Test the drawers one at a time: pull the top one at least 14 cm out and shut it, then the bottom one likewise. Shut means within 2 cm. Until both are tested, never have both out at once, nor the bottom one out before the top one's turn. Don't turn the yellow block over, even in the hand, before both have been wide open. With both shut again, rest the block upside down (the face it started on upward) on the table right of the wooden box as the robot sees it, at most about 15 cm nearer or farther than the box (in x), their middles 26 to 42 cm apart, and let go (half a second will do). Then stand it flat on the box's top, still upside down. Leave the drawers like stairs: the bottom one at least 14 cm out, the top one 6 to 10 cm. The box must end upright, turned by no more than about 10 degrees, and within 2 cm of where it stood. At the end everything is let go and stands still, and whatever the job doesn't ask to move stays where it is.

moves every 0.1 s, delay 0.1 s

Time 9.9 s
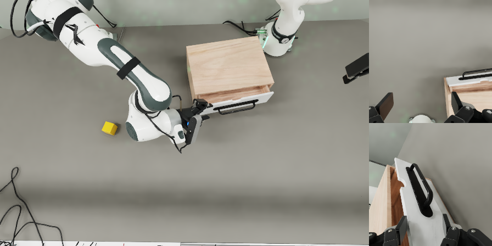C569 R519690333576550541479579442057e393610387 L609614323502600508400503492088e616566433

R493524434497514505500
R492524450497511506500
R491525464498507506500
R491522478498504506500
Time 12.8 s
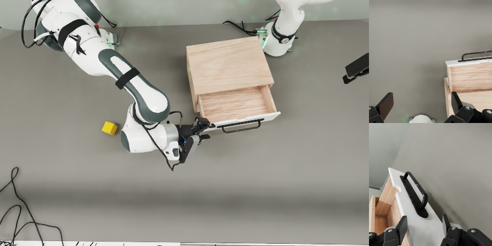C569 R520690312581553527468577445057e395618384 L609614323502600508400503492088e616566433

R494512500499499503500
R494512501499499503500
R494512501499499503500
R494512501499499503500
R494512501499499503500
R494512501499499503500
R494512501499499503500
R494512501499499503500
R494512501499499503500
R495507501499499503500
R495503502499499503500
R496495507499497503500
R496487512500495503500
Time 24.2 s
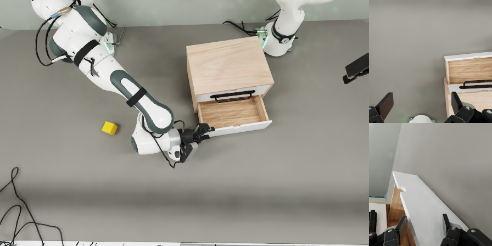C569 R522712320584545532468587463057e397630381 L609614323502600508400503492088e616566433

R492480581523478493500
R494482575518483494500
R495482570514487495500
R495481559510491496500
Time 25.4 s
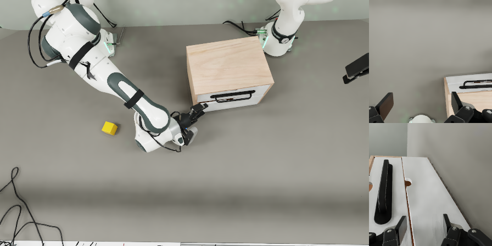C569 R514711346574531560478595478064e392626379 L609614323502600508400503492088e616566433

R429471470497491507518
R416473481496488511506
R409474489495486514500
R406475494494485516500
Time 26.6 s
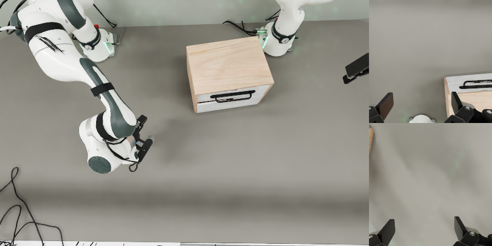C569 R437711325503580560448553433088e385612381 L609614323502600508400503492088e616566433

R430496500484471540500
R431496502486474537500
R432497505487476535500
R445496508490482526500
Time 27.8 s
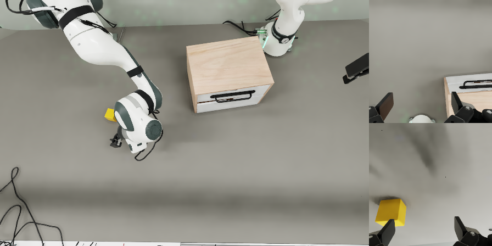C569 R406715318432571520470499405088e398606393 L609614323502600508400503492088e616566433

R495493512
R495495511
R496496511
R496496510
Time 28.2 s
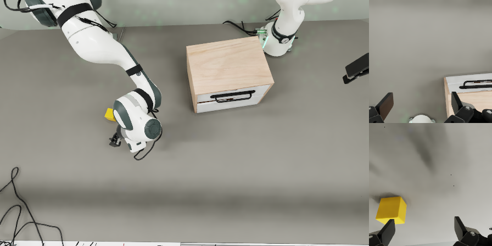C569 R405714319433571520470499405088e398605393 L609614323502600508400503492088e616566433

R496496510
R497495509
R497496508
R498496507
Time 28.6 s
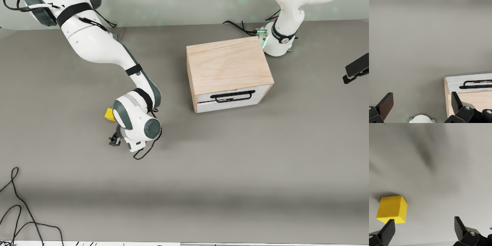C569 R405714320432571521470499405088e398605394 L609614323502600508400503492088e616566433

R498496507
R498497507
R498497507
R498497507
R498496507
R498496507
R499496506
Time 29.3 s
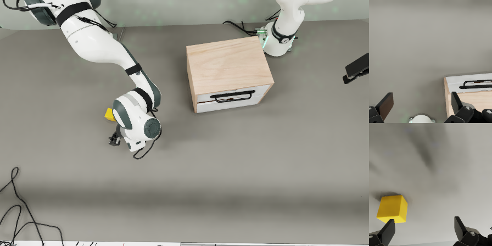C569 R404713320432571521470499405088e398604394 L609614323502600508400503492088e616566433

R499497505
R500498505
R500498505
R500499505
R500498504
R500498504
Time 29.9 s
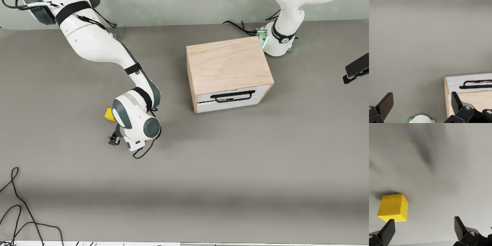C569 R404713320432571521470499405088e397604394 L609614323502600508400503492088e616566433

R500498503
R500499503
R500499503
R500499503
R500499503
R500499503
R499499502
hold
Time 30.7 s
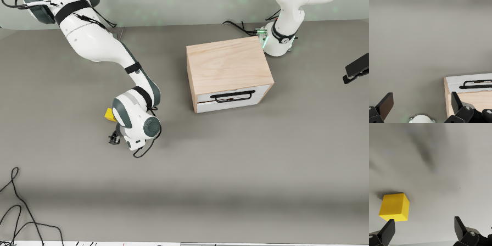C569 R404713321432571521470500405088e397603394 L609614323502600508400503492088e616566433

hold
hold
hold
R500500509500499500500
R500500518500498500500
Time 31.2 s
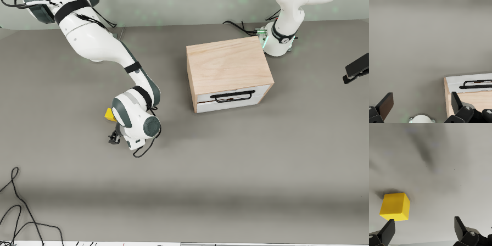C569 R404713322432571521470500405088e397602395 L609614323502600508400503492088e616566433

R500500539500496500500
R500498556500495500500
R500496558499495501500
R499494552498496501500
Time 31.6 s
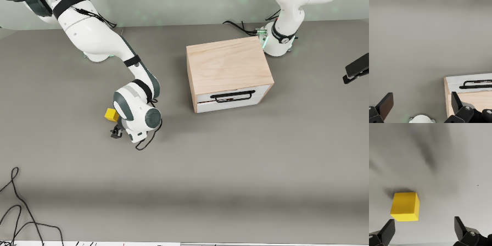C569 R405714331432571520474502404088e396598398 L609614323502600508400503492088e616566433

R498494533497498501500
R497496516
R496498504
R497500498
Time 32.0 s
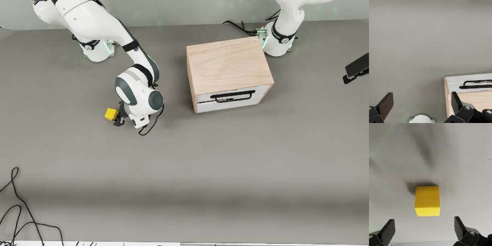C569 R405712342431570517478502403088e394590405 L609614323502600508400503492088e616566433

R498501497
R499501496
R499501496
R499500496
R499500496
R499500496
R499500496
R499500496
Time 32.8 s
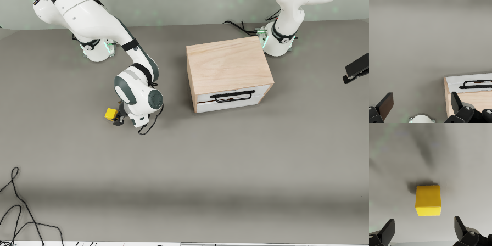C569 R404712343431570517478502403088e393590405 L609614323502600508400503492088e616566433

R499500496
R500500497
R500500498
hold
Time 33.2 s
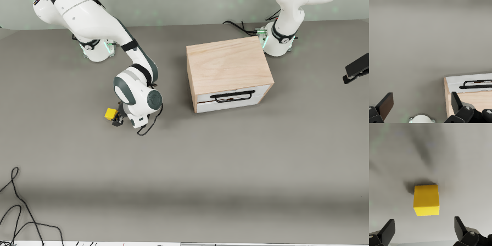C569 R404712342431570517476500403088e393590405 L609614323502600508400503492088e616566433

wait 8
R498506500
R495511501
R486524503
R476536506501499500500
R470542509
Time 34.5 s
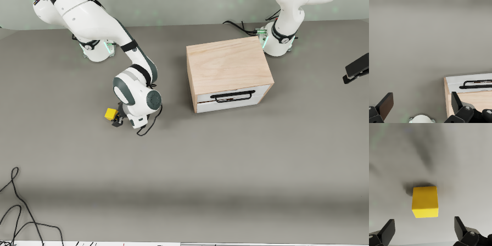C569 R403715342431571516477499403088e393590405 L609614323502600508400503492088e616566433

R468543510
R474533509501501500460
R481524507501501500460
R489513505500501500460
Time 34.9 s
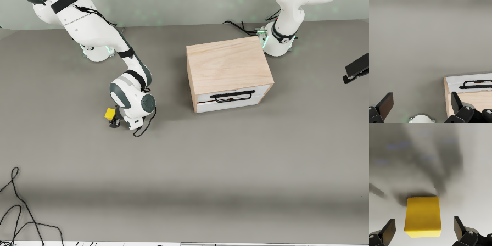C569 R395725343431571516478500403079e393592403 L609614323502600508400503492088e616566433

R494507503500500500460
R496505503500500500460
R497504503500500500460
R497504503500501500460
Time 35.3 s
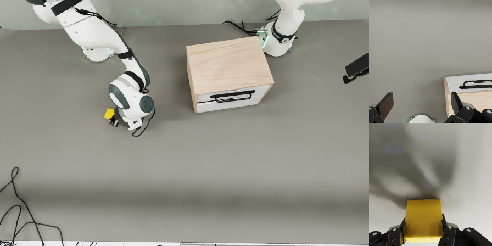C569 R393727344431571516478500403048e393592402 L609614323502600508400503492088e616566433

R497504503500501500460
R497499503
R497495503
R499483504501499498490
R501472504502498496490
R510467507505494488490
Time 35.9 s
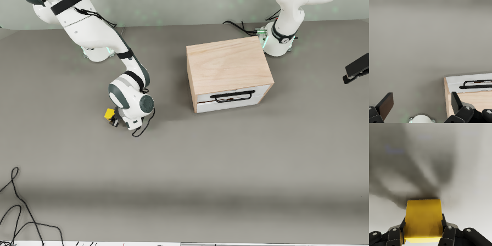C569 R394726343431571515478499403048e392591403 L609614323502600508400503492088e616566433

R518465512508490481490
R530474520511485471490
R539484525514482462490
R543491528516479457490
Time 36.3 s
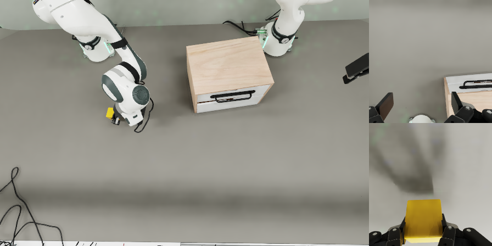C569 R401718343443581512491508401048e387584408 L609614323502600508400503492088e616566433

R543493527516478456490
R542496525515478456490
R542497523515477456490
R542499521514477456490
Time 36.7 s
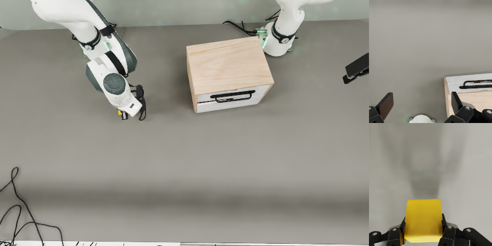C569 R416717348480596519521523405048e377577413 L609614323502600508400503492088e616566433

R543500519514477456490
R542500517513478458490
R542500515512479458490
R539501513512481462490
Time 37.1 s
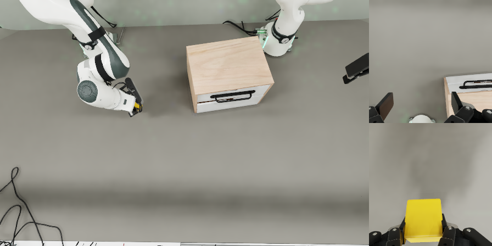C569 R428716354515593532553520418048e372576412 L609614323502600508400503492088e616566433

R537502511513482465490
R533501505512486470490
R531500501511488473490
R527499499509492478490
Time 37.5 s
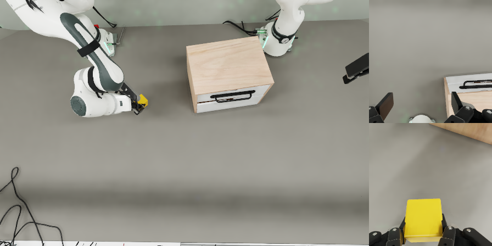C569 R434717358534582546572509431048e370580405 L609614323502600508400503492088e616566433

R523497498507495482490
R519496498505498487490
R516494498504499491490
R514493499503500493490
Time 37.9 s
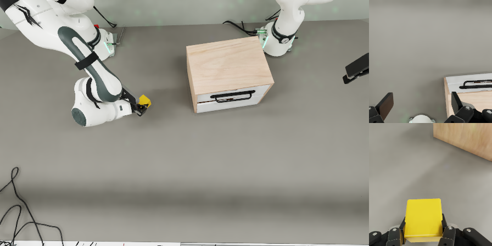C569 R437718358540575553577503437048e369584399 L609614323502600508400503492088e616566433

R513492499503501494490
R512493499503501494490
R511494499503501494490
R510494499503501494490
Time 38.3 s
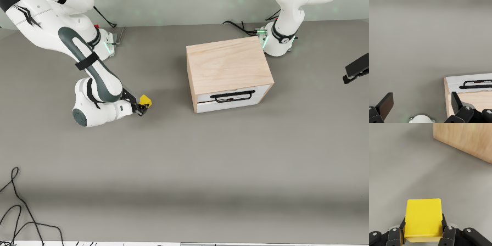C569 R438718358540575553578502437048e369584399 L609614323502600508400503492088e616566433

R510494499503501494490
R510494499503501494490
R510494499503501494490
R510494499503501494490
R509495498503501495490
R506498498502501496490
R504500499
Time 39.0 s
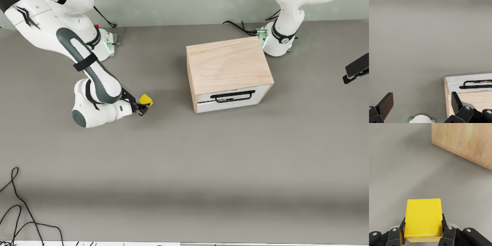C569 R440716358544572554578501437048e369584399 L609614323502600508400503492088e616566433

R503501500
R502500501
R502500500
R502500500
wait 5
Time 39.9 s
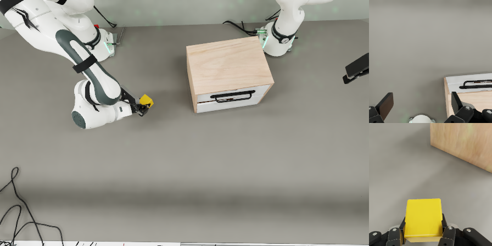C569 R440717358545571554577500436048e368585398 L609614323502600508400503492088e616566433

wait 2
R500503500
R500507500
R500517500
R500525500
R500531498
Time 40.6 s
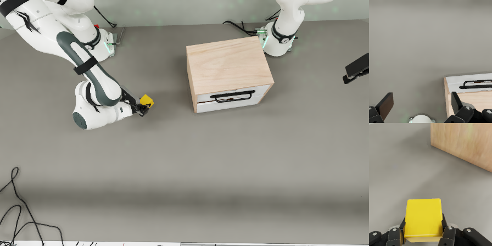C569 R441718359545570555577500437048e369586396 L609614323502600508400503492088e616566433

R500535497
R501530496
R501523496
R501515495
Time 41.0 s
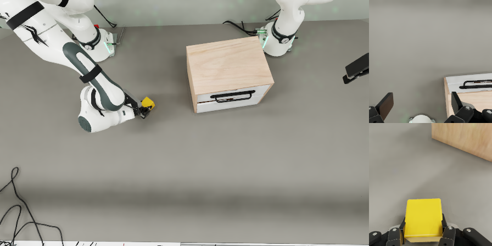C569 R440727359545569556578500437048e369590392 L609614323502600508400503492088e616566433

R500509495
R500509496498501502540
R500509496498501502540
R500509496498501502540
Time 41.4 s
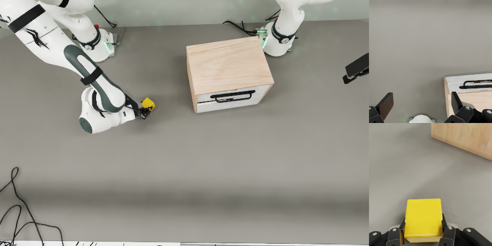C569 R441727359546569556577500437052e369591391 L609614323502600508400503492088e616566433

R499509496498501502533
R499507496498501502521
R499505498498500502508
R499503498
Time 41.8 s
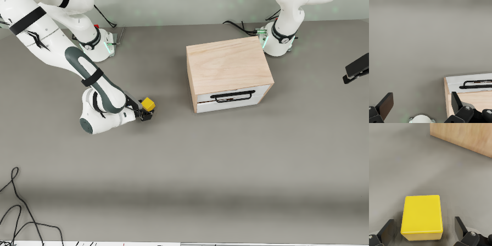C569 R441729359546569556577500436089e369592390 L609614323502600508400503492088e616566433

R499503498
R499503498
R499503499
R499503499
R499503499
R499503499
R499503499
R499503500
R499502501
R498502502
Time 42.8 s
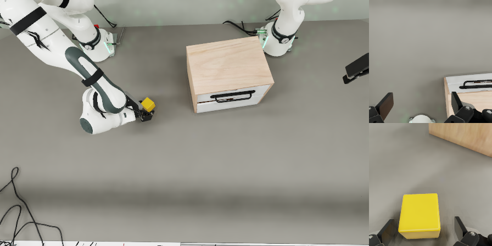C569 R441729358546570555577500436088e370592390 L609614323502600508400503492088e616566433

R497501502
R496501501
R496501501
R496501501
R496501501
R496501501
R496501501
R497501502
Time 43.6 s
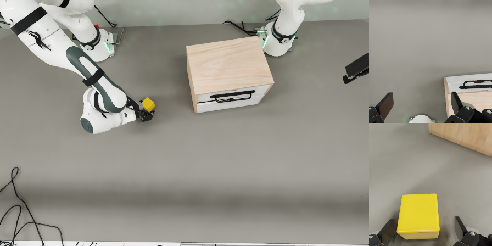C569 R441729358546570555577500436088e370592390 L609614323502600508400503492088e616566433

R498500502
R498500502
R498500502
R498500502
R498500502
R498497502497500503500
R499495502494500505500
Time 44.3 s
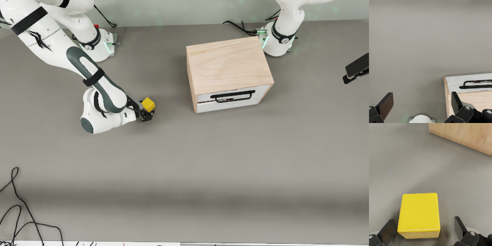C569 R441730358545571555577500436088e370592391 L609614323502600508400503492088e616566433

R500489503487500512500
R501480504480499518500
R500476506472499524500
R498474508467499528500
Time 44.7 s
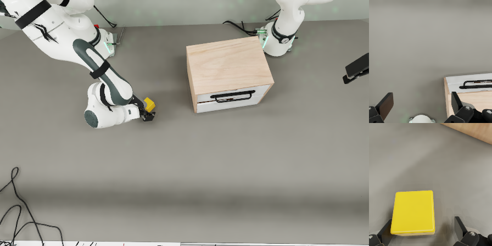C569 R442731356537581545577501436088e374589395 L609614323502600508400503492088e616566433

R494478509464499530500
R490485509462500531500
R487491507466500528500
R488495505473500520500
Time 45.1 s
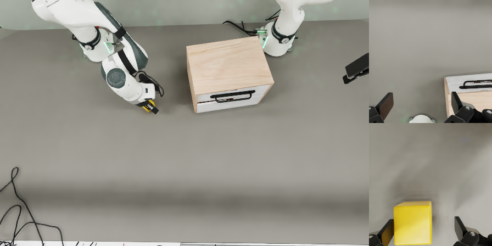C569 R443727356506599511578502437088e381579412 L609614323502600508400503492088e616566433

R488497501475500520500
R489497497481501515500
R488496495478501518500
R487498495475501522500
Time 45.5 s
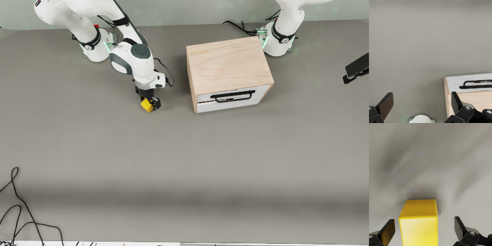C569 R441727358487598483578500437088e387578421 L609614323502600508400503492088e616566433

R488499494474501523500
R494501494475501522500
R498502490480501518500
R499502487484501515500
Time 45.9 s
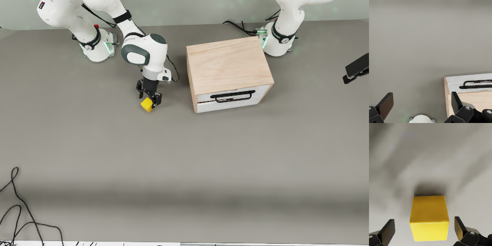C569 R438726359468586460578500437088e394579426 L609614323502600508400503492088e616566433

R498502485490501510460
R497500485493501507460
R496499486495501505460
R496497488496501504460
